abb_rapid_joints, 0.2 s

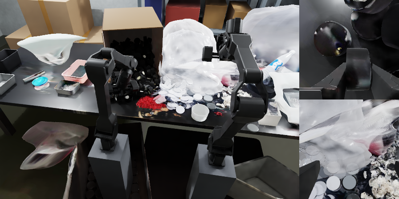R joints 1 70 74 -44 1 0, 354 -228 271, 75 -1 -66, 0 -100 2, 86. L joints -5 95 56 -47 -21 -39, 293 267 37, 11 36 -93, 59 -77 -23, 20. Camera -485 -30 714, 75 12 -65, 16 -99 0
T_ROB_R: MoveAbsJ [0.8,70.3,73.6,-44.2,1.0,-0.3], vmax, fine, tool0;
T_ROB_R: g_MoveTo 86.0;
T_ROB_L: MoveAbsJ [-4.9,94.5,56.0,-46.5,-21.4,-39.3], vmax, fine, tool0;
T_ROB_L: g_MoveTo 19.8;

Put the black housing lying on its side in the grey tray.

T_ROB_L: MoveAbsJ [-2.1,88.6,53.7,-47.0,-17.2,-31.5], vmax, fine, tool0;
T_ROB_L: g_MoveTo 14.4;
